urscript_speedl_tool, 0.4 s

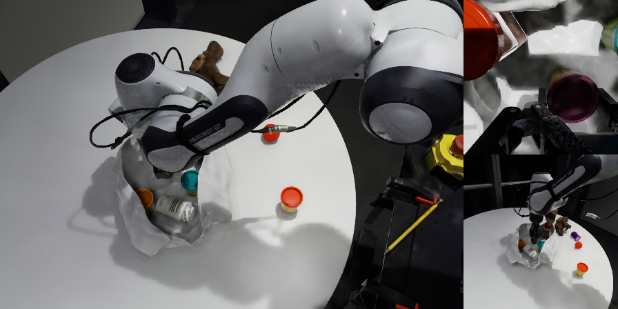R -163 921 494, 0 100 0, 18 0 -98, 51. Camera 972, 0 87 49, 100 0 0

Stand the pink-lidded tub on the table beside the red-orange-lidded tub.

speedl(in_tool([0.006, 0.001, -0.109, 0.00, 0.00, 0.00]), a=5)
rq_move(223)
